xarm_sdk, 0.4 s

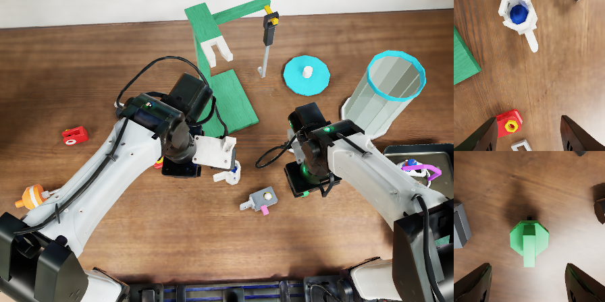R 229 -174 71, -1 -1 -100, 27 -96 0, 54. L 264 75 162, 9 -13 -99, -99 11 -10, 47. Camera -1 5 890, 36 0 -93, -4 -100 -1
right.set_servo_cartesian([229.5, -173.6, 71.0, 179.8, 0.6, 15.8])
right.set_gripper_position(489)
left.set_servo_cartesian([264.4, 74.6, 162.5, -174.0, -6.8, -97.2])
left.set_gripper_position(424)

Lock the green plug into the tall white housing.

right.set_servo_cartesian([229.6, -174.1, 50.0, 179.8, 0.8, 15.4])
left.set_servo_cartesian([264.4, 74.6, 162.4, -174.0, -6.8, -97.2])
left.set_gripper_position(435)
